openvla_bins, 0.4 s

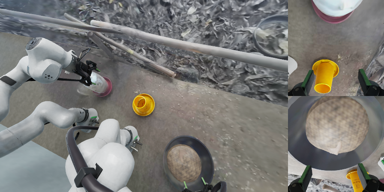R 275 471 592, 6 -19 98, -95 30 11, 91. L -318 -124 723, 32 24 92, 22 -96 17, 90. Camera 929, -19 -21 -96

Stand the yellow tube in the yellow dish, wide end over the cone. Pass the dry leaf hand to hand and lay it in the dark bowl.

128 127 127 128 128 128 255 128 128 128 128 128 128 254
